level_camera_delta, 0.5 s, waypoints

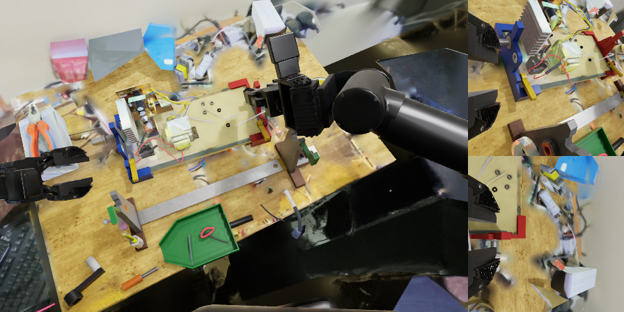R 67 682 482, -25 70 67, 94 1 34, 33. L -329 698 277, 53 72 45, 15 45 -88, 35. Camera 823, 0 91 41, 100 0 0

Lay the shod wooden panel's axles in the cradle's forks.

R500500500500500500501 L466525583439471512504
